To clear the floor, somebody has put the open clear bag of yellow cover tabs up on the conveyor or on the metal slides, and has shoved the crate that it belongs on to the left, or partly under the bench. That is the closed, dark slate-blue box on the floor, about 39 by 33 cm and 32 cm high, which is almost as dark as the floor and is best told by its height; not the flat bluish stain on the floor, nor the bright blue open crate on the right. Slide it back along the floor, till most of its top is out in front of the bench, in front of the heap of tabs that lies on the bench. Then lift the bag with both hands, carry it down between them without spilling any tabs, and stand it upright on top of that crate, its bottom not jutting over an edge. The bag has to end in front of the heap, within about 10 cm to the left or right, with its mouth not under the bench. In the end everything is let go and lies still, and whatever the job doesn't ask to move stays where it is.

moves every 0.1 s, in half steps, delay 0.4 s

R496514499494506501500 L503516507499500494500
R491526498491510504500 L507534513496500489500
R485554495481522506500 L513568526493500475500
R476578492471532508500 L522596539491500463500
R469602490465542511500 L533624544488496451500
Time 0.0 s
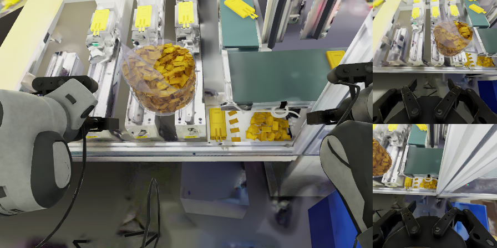C558 R581643334502589546600498500088e565593185 L432638335499587550600502498089e449595184

R469620490460550512500 L540642547485492444500
R471630487460556512500 L545650542482484440500
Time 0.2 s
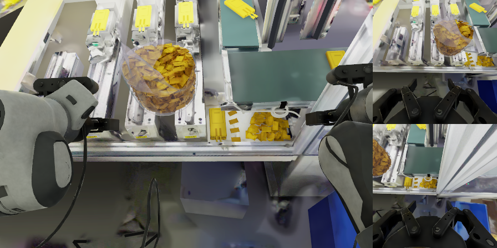C558 R580645334502590544600499498088e564593186 L432640335501587549600500499089e448594185

R473634485459558510500 L544650538478480441500
R473634485461558510500 L542646528477474443500
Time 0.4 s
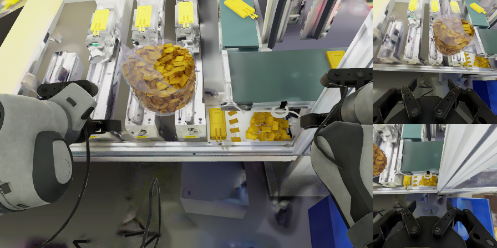C558 R578650333503592538600500491088e564591188 L433647337508588547600491500089e446591187

R471634485465558509500 L541640523475470446500
R471634487471556510500 L538634515472466450500
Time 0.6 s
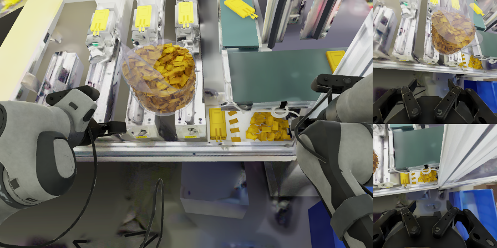C558 R576657332504595532599502483088e562588191 L435654339517588545598481502089e443587191

R471634489473556509500 L536628507470464453500
R473630487475554509500 L533622504470462459500
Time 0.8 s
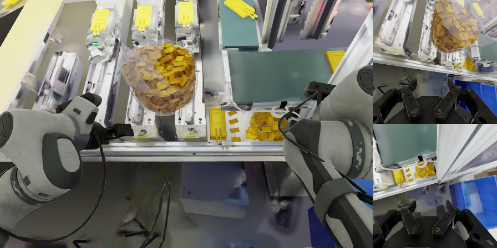C558 R573669329505598519594502466088e560581199 L439669342531586541592462510089e436581201

R473628487477552509500 L531616500470462461500
R475628489479552508500 L528612497469462465500
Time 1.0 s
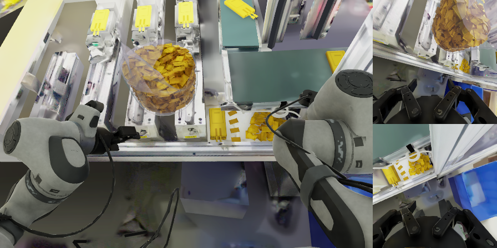C558 R570678327505599510589500454088e559577206 L443679343540583539584450520089e430576210

R475628487481550508500 L526608495468462470500e506478654
R475630487483550509500 L522606498466462472500e543478669
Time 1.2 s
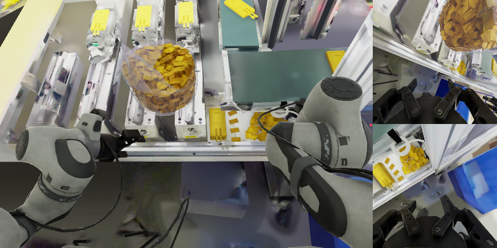C558 R568688325504600503582498443088e558573214 L446688343547580537575441532089e425574219

R473634487483550509500 L518608500467462476500
R473640487486550511500 L517614503465464478500
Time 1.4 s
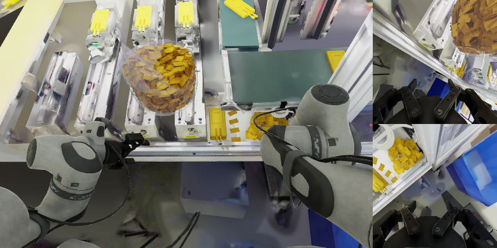C558 R566697324502600497574497433088e558570223 L449697341553577535564437544089e422572229

R473644487486550511500 L511618506464464483500
R475650487486550513500 L504628509463464487500e804564740
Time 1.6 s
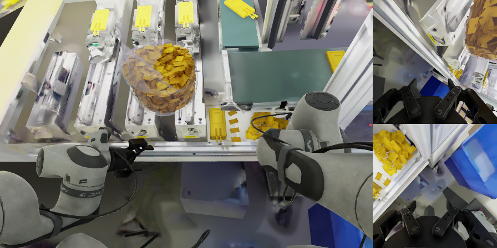C558 R564705322499600493566495425088e559568232 L452705339557575534552435556089e421571238

R475656489488548513500 L498644509462462491500e779604731
R476656494491546514500 L489670496457464498500
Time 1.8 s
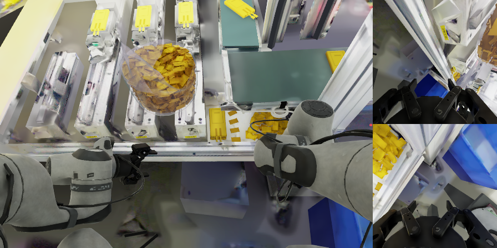C558 R562714321496599490557494418088e561567242 L456712337561572534539436567089e425569250

R476656503491544516500 L484688479451466499500
R480656512495538517500 L491680485455466499500
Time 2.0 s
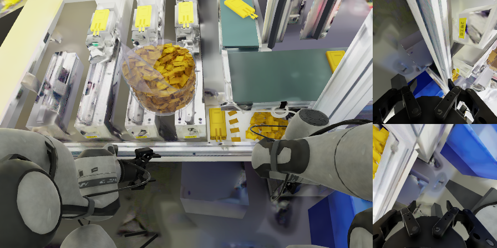C558 R560724319492599488548493412088e563567255 L460717337564569534526439575089e437569263

R483656520498536521500 L502666502462468495500
R485656527502534522500 L505656517469470498500e557640613
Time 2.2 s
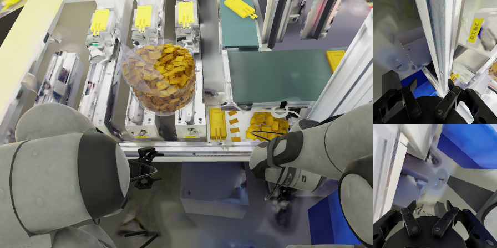C558 R559734317488598487537492407088e565569268 L462724339564568536515443580089e454573276

R486656531505532524500 L507652525475474499500e537634597
R488656543511530524500 L505650536480478502500
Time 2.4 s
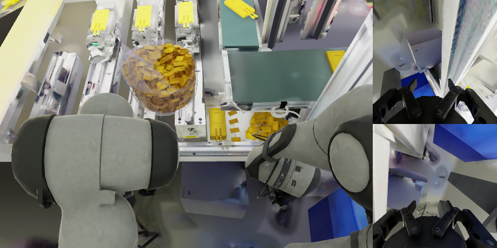C558 R558743316484598487527492404088e569575282 L461737336561572534508452588089e468582289

R488658551515528526500 L502652542483480505500
R491656567521524524500 L495660550486486513500
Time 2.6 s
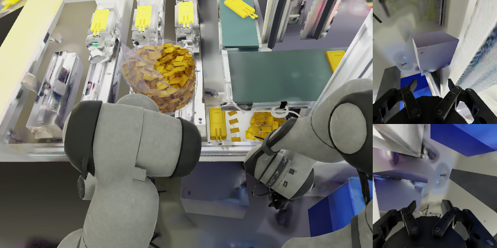C558 R557753317480597488519492402088e577583294 L461748335558575531501461592089e475592298

R493656581525520526500 L493666556489492516500
R500644594531516521500 L490662561492498520500e519640545
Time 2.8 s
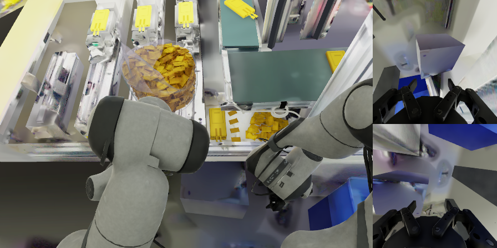C558 R557763318475597491513494401088e590595303 L462758336556577530495467594089e478601305

R505632601534512516500 L488658565496502521500e514636538
R509608590531508510500 L486630562498504521500
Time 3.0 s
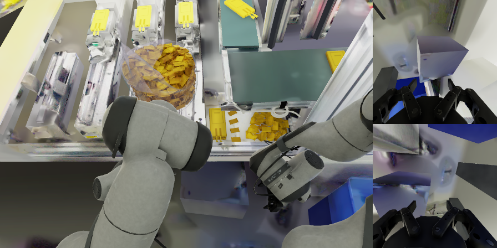C558 R557772320470595495507497400088e604609307 L462768339554579530491470595089e480610310

R511586577526504507500 L486604556499504516500
R508556551517502503500 L489568539500502510500
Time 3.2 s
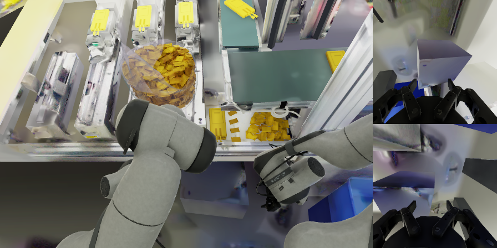C558 R557782325465594502502503400088e616624306 L462779342550582529491472596089e482619313

R506534531512500500500 L495540527501498506500
R505518517508498498500 L497520517
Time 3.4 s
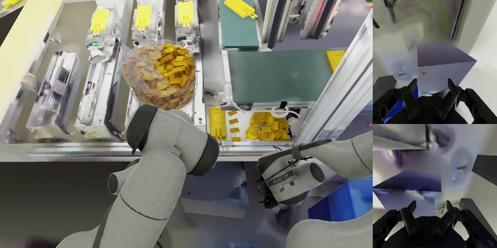C558 R558789330462592508500509400088e623635304 L461787344547584527494473596089e484626315

R504508511 L500508512
R506504509 L502502512
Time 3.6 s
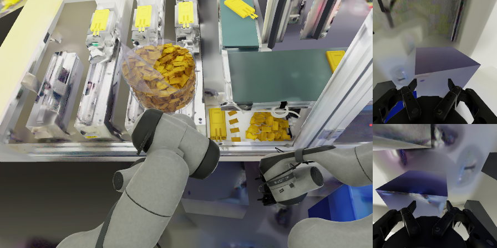C558 R558795336459590515498515401088e627645301 L460795348544586526497473596089e484633317

R505504507 L504502511
R505504505 L504502509
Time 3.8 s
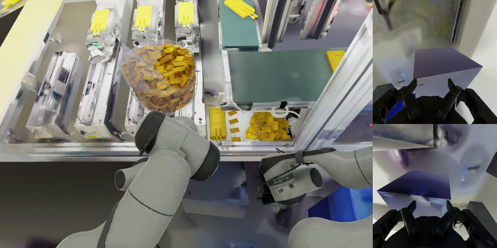C558 R558798338459589518497518402088e628650300 L459799350542587525499472596089e485637317

R502504502 L503500506
hold
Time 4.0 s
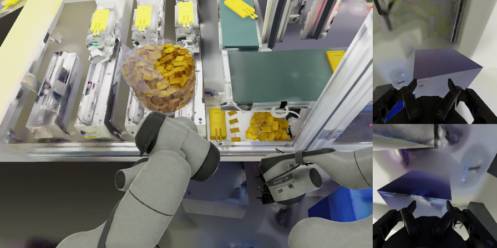C558 R558799339459589518498519402088e628651300 L459800350542587526499472596089e485638317

hold
hold
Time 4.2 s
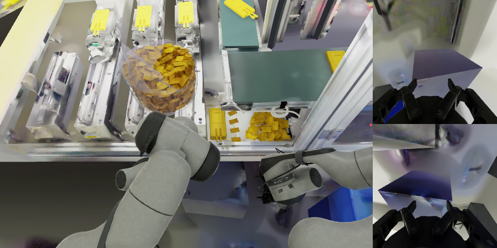C558 R559799340459589519498520402088e628651299 L459800351541587526498472596089e485638317

hold
hold
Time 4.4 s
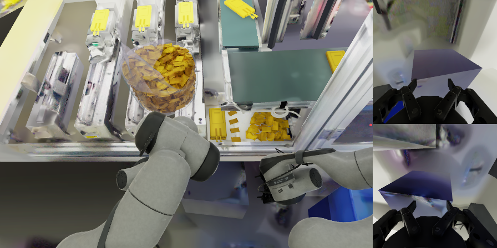C558 R559799340459589519499520402088e628651299 L460800351541587526498472596089e485638317

L502496500
hold
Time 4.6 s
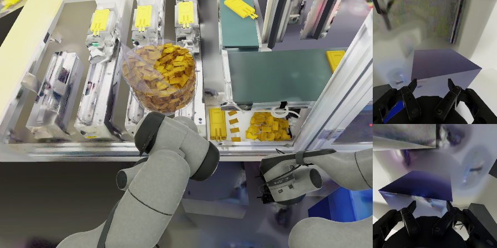C558 R559799340459589519498521402088e629652299 L459800351541587527497472596089e484638318

hold
hold
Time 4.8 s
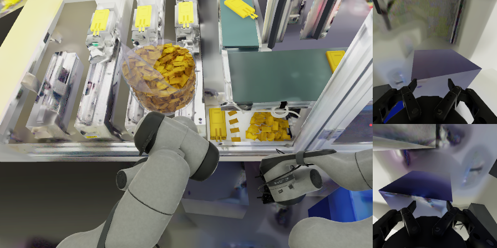C558 R559799340459589520498521402088e629652299 L459800351541587527497472596089e484638318

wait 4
R500544502500502498500 L508544500500502500500
R501588506500504498500 L517590503500504500500
R489628504 L527628503
R476654501 L527658503
R462634495 L528640499e485622505
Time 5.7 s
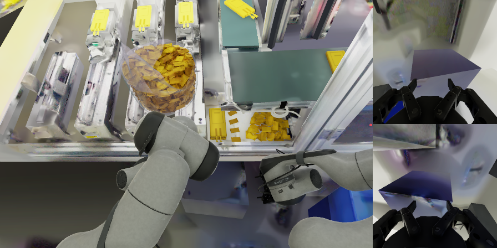C558 R559800340459589520498521402088e629653299 L460800351541587527497472596089e484638318

R455602497 L528610499e484594503
R449558498498498500500e456554525 L537568501502506500500
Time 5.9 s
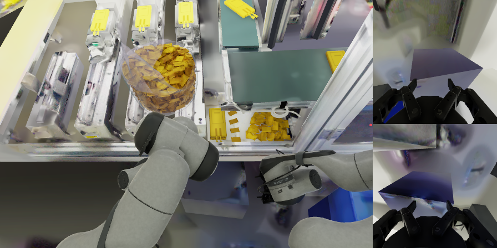C558 R560803341459589520497521402088e629656298 L462803352542587527496472596089e484641318

R445526499496496503500e462524526 L545534510503506495500
R441504491495496507500 L564512506504506489500
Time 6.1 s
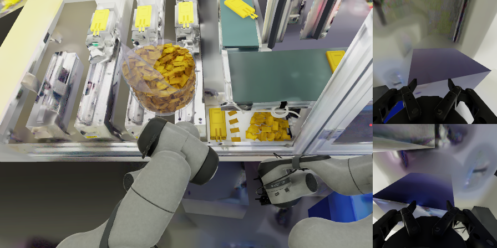C558 R559810341459589521497521402088e628662298 L464810352542587527496472596089e484646318

R428490484492496514500 L586502500503508485500
R430488467491496516500 L588502483503508483500
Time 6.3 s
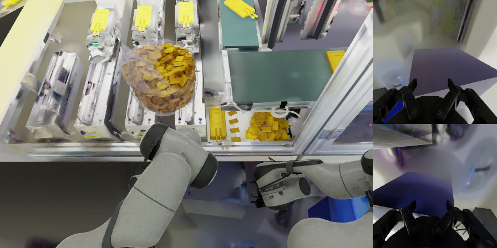C558 R554819340459589520496521402088e624672299 L467820350542587525497474596089e484654318

R432486452491498516500 L590502468500510482500e494496503
R435484429489498518500 L593500445498510478500e493492503
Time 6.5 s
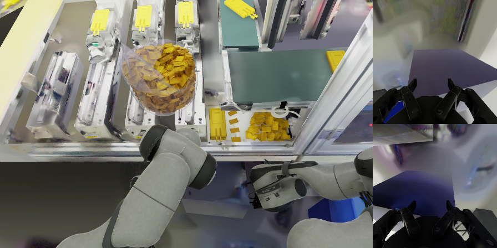C558 R552821340459589520498521402088e622674300 L468821350541588525497474596089e483655319

R437482406488498521500e522500475 L598498426495508476500
R439478384487498525500e538502456 L599494401493510475500
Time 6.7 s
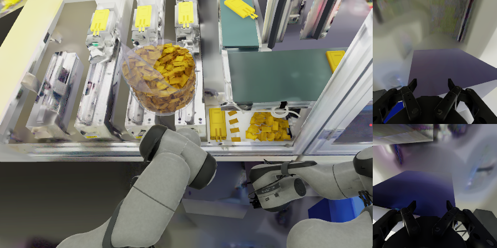C558 R552821340459589520498522402088e622674300 L468821350541588525498473596089e483655319

R437474368485500529500 L597490383493510473500
R435468356484500532500 L594486367492510471500
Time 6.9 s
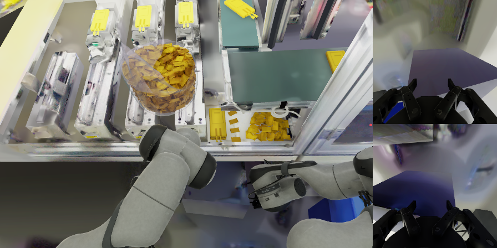C558 R552822339459589520498521402088e622674300 L468821350541588525499473596089e482655319

R432464350484498534500 L591482360492510471500
R423460358487498535500 L581480364494508471500e487494507
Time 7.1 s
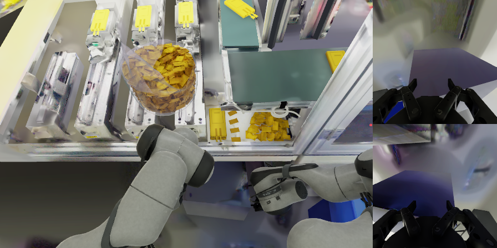C558 R553822335459589519499521402088e624674298 L469822346543587524499474596089e481655319

R417458369488496535500 L574480369494506471500e481500508
R413458389490496533500 L568480387497502472500
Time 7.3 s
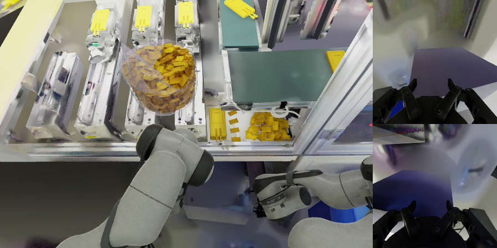C558 R555823327458589517499518402088e627675294 L471823339545587522500476597089e481655320

R410458405492494530500 L564480400497500474500
R410460426493494528500 L560484421499500476500
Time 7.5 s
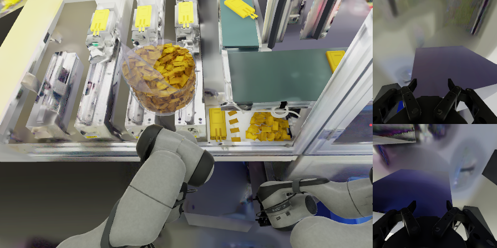C558 R556823317455588515498516401088e631675289 L473823329548586519502478598089e481655320

R409460440493494528500 L558486434500502478500
R413460460495496525500 L561488458500502480500
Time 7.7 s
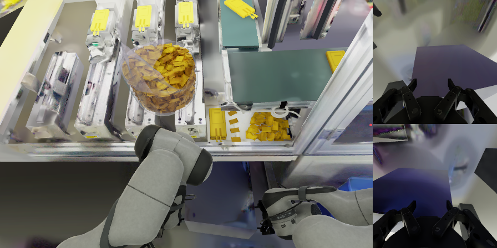C558 R556823310453587513498514401088e633676284 L473823322549585517502480598089e480655320

R415462474496496523500 L564490475502502481500e494506501
R467474488496498513500 L522498490502498489500e485508505
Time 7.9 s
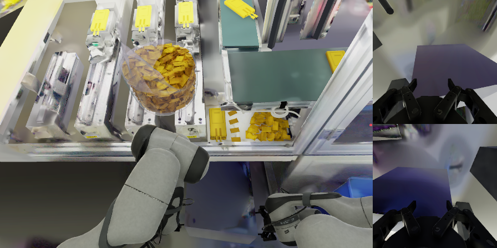C558 R556823303450586512498512401088e636676279 L473822314552584516501481598089e477655321

R517486495499500504500 L481504496504496497500
R544472494 L455490499
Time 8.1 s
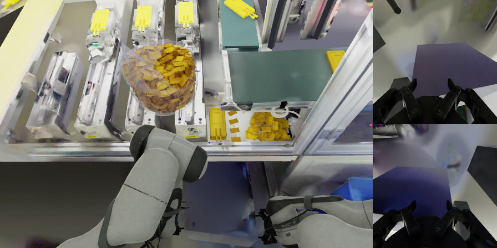C558 R556823300449586511499512401088e636676278 L473821312553583516500481598089e477656321

R568456493 L431474499
R561458488 L438474496
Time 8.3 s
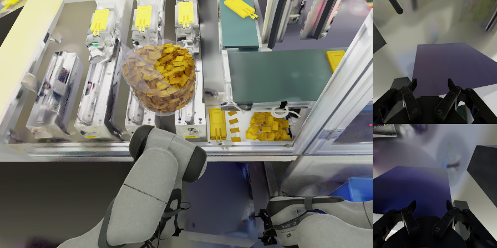C558 R555823299449585511499512401088e637676277 L473821310553583516500481598089e476656322

R541462482 L458478494e471492510
R516470478497498505500 L482484493503504495500e481494506
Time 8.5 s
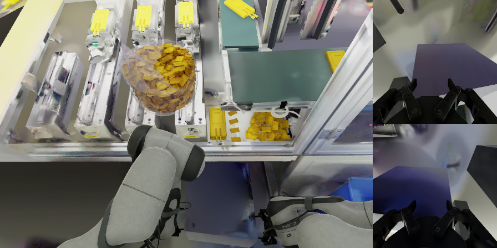C558 R556823299449585511499512401088e637675277 L472821311553583517498481598089e474656322

R500476478497498505500 L497488493503506495500
R492482479497498505500 L500492492501506496500
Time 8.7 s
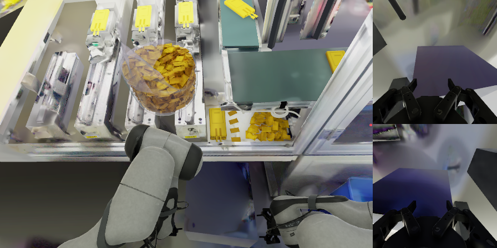C558 R559822300449585511499513401088e638674276 L469821311553583518497481598089e473656323

R497486482 L500492490501506496500
R502490489 L498494492
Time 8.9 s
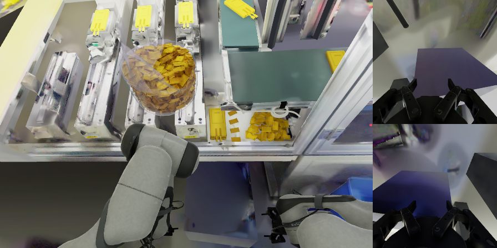C558 R564820301449585512498513401088e640670275 L464819311552583518496481598089e470655324

R507494497 L495496495
R506498501 L493498497
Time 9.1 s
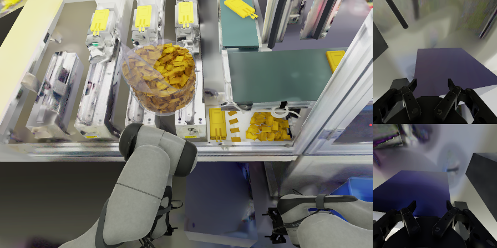C558 R564819300449585512498512401088e640669274 L464819311552583519496480598089e469655324

R503500504 L494500499
hold
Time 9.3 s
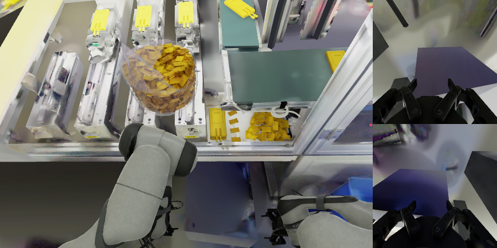C558 R563818298448585511499512401088e641668274 L465818311554582518497480598089e469655324

R498502502
R498502502
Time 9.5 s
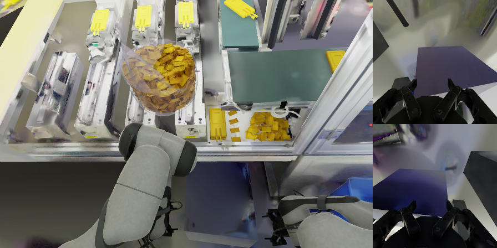C558 R564817298447584510499511401088e641667274 L464818310554582518498480598089e469655324

R498504502
R498504502
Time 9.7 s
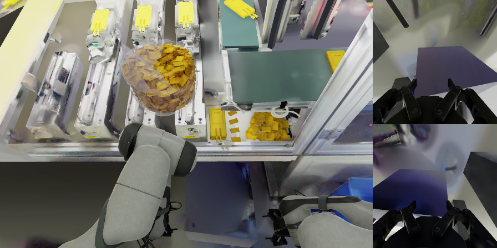C558 R564817298447584510499511401088e641667274 L464818310554582518498480598089e469655324

R498504502
R498504502
R498504502
R498504502
R499504525497500496500 L503504518495500505500
R499506547497500493500 L505504536492502510500
R501510587493500487500 L509508568483502518500
R505516617488498480500 L512508593476502525500
R503520632487498476500 L519508608475502527500
R499522639486496472500 L526510613475502529500
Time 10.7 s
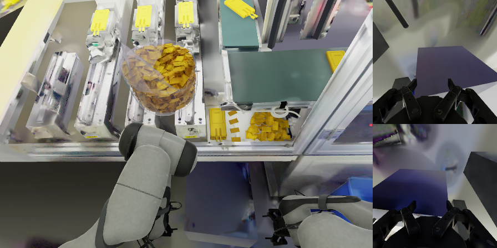C558 R564817299447584511499512401088e641667274 L464818311554582517499480598089e470654324

R490522614487496476500 L527514588478500525500
R486522586490498480500 L527520564483498520500e522506490
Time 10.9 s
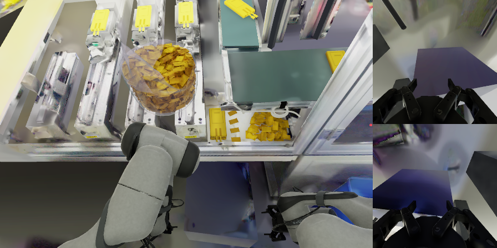C558 R564817304448585511498511401088e639666279 L464819314551585514501483599089e472653323

R479520551493500487500 L527524533488496513500e511514494
R478520525495504493500 L527524515493494507500
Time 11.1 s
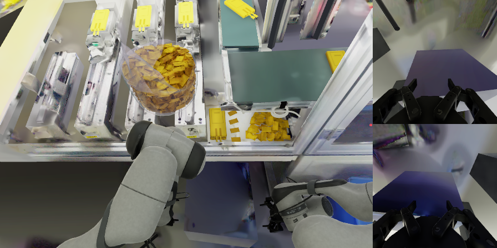C558 R563818314452587508499509400088e633665290 L466819322546588507504490599089e477651322

R473512507496504499500 L534520506496494503500
R463506499496504503500 L539514501496494501500
